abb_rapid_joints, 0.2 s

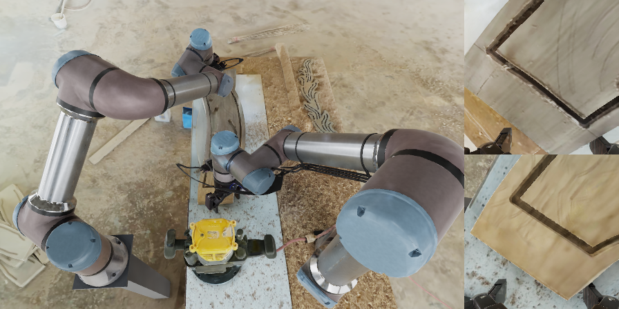R joints 130 -86 131 -127 -82 187, 167 -17 44, -21 0 -98, 54 -83 -11, 87. L joints 54 -42 74 -141 -78 -79, 779 51 51, 37 -1 -93, -66 70 -27, 88. Camera -188 -8 990, 51 -3 -86, -5 -100 1
T_ROB_R: MoveAbsJ [130.5,-85.6,131.3,-126.6,-82.4,186.9], vmax, fine, tool0;
T_ROB_R: g_MoveTo 87.3;
T_ROB_L: MoveAbsJ [54.1,-41.8,74.2,-140.6,-78.3,-78.6], vmax, fine, tool0;
T_ROB_L: g_MoveTo 87.6;

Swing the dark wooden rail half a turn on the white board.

T_ROB_R: MoveAbsJ [130.5,-85.8,131.1,-126.4,-82.5,187.1], vmax, fine, tool0;
T_ROB_L: MoveAbsJ [54.0,-41.9,74.0,-140.3,-78.3,-78.6], vmax, fine, tool0;
T_ROB_L: g_MoveTo 87.4;
